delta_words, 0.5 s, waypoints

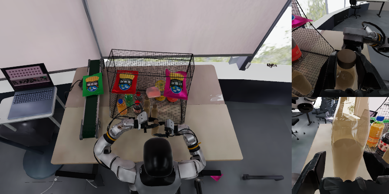R 43 971 412, -98 18 7, 7 0 100, 59. L 50 885 417, 97 20 17, 18 -2 -98, 27. Camera 1129, -1 83 55, 100 1 0

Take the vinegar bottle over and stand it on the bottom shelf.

R right 12 down 3 away 2 cw 1 open 1 L left 11 up 5 tipaway 1 tipright 1 close 27
